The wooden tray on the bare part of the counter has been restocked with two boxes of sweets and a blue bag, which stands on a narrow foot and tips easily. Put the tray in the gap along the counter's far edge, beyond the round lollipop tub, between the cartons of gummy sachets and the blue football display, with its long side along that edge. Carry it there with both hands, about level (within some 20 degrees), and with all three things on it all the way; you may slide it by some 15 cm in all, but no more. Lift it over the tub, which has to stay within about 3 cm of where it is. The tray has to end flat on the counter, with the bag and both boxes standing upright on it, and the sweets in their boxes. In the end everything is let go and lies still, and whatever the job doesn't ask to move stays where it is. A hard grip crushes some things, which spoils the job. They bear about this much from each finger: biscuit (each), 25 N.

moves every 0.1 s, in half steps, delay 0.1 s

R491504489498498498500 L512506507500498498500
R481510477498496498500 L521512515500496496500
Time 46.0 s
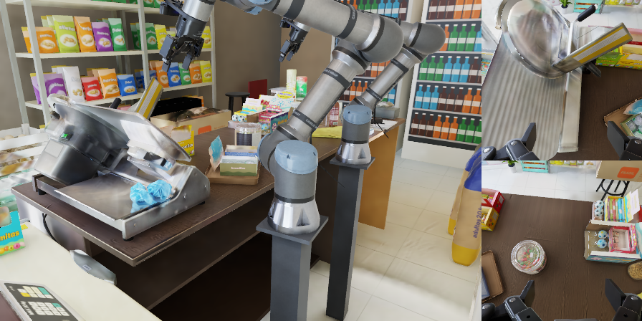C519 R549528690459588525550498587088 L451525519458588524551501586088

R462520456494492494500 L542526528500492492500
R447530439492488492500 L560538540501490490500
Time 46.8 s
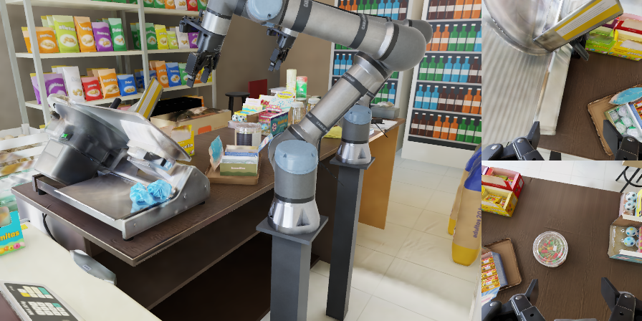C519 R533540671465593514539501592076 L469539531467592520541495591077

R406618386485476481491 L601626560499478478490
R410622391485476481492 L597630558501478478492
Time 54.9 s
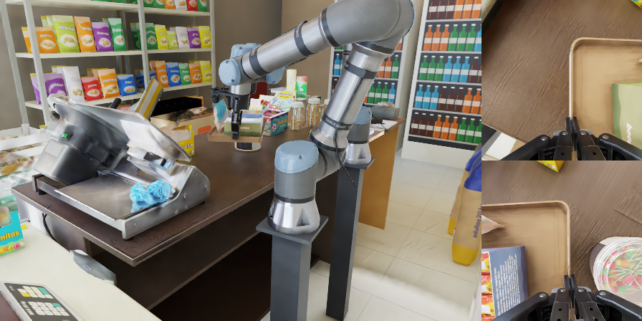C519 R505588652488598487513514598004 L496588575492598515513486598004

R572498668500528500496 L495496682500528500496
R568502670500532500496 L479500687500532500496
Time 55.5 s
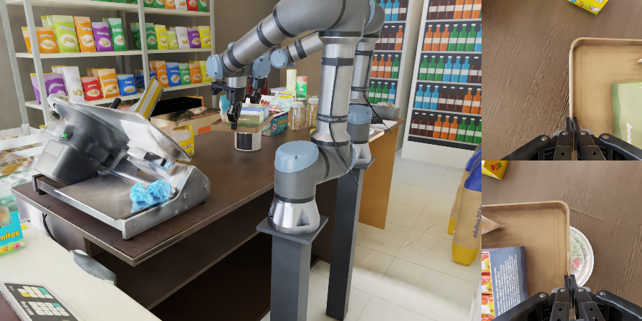C519 R516587683485598490532514594004 L492587609495598516532486594004

R521504659500540500496 L418504700500540500496
R505504655500538500496 L408504697500538500496
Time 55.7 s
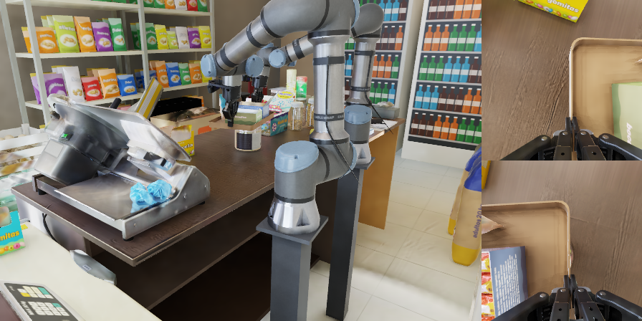C519 R517587692485598491540514591004 L487587621496599517540486591004

R491504652500536500496 L401504695500536500496
R471502647500532500496 L391504688500532500496
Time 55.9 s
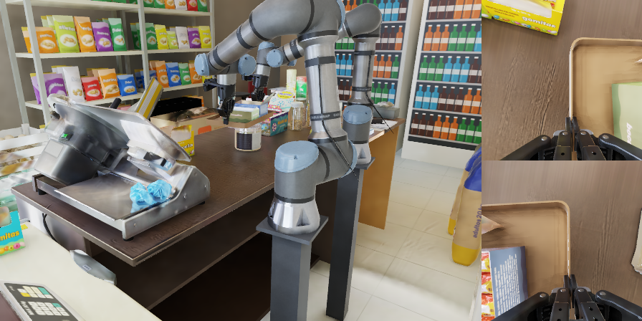C519 R518588701484598493547514587004 L482587633497598517547486587004

R456502644500530500496 L383502682500530500496
R438502641500524498496 L378502671500524500496
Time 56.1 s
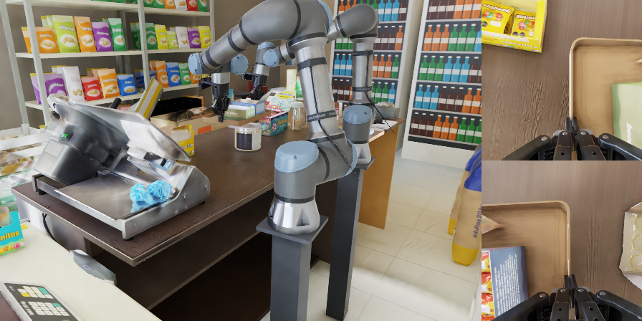C519 R515587710483598494553514584004 L475587644499598517553486584004

R422504638500520498496 L374502663500520500496
R404506635500514498496 L371504651500514500496
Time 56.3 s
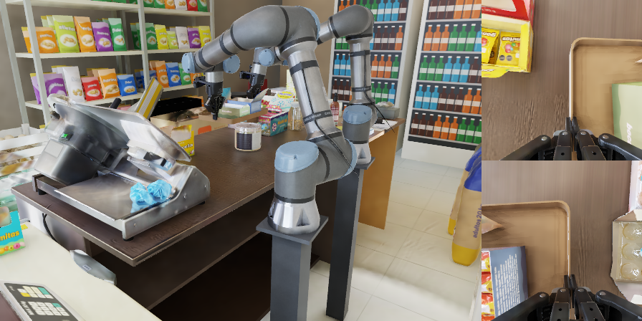C519 R511587719483598495557514581004 L468587655499598517557486581004

R392506632500510500496 L368504641500508500496
R385516622 L371514625
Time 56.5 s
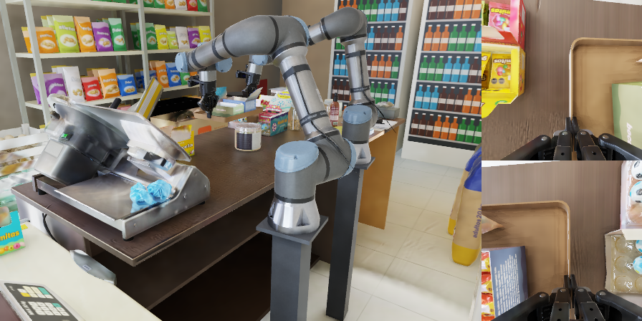C519 R505587727483598495559514579004 L460588664500598517559486579004

R383526613 L373524613
R390548596 L384544593
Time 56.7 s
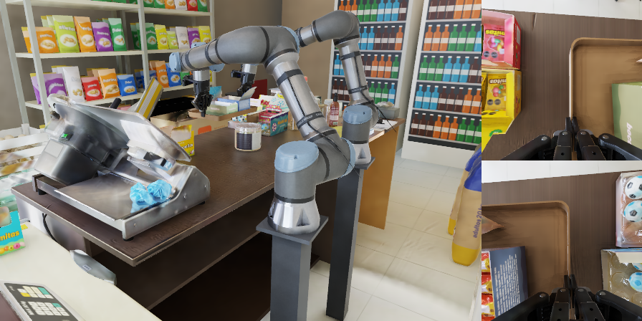C519 R498588734483598496560514579004 L452588672500598518560486579004

R401566582 L393562578
R420590564 L414588559
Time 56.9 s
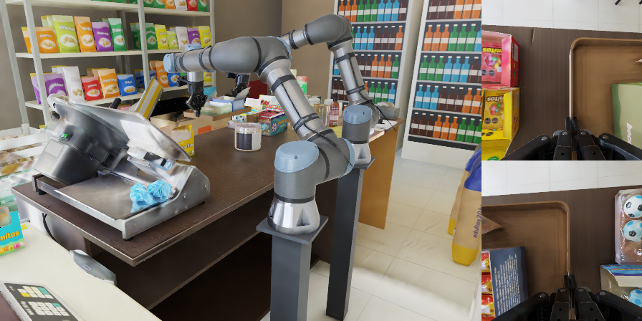C519 R491591740483598496560514579004 L445591678500598518560486579004

R435610548 L429606544
R456622534 L452618527
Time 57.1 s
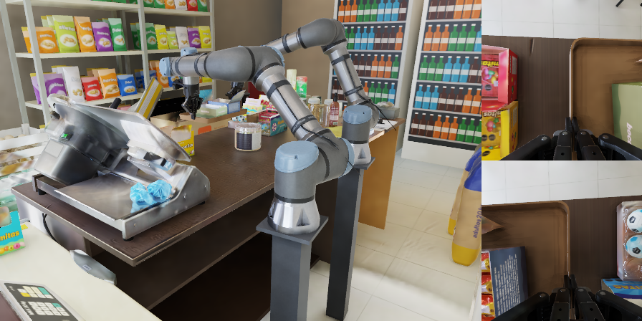C519 R487596743483598496560514579004 L441596681500598518560486579004

R473628520 L467624516
R485622513 L480620507
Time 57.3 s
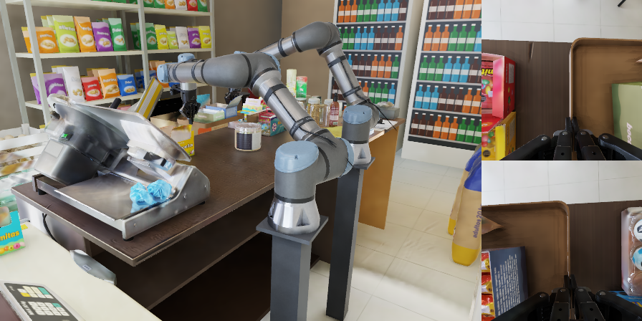C519 R484603745483598496560514579004 L438603683500598518560486579004

R496616506 L488614501
R500604502 L494602498
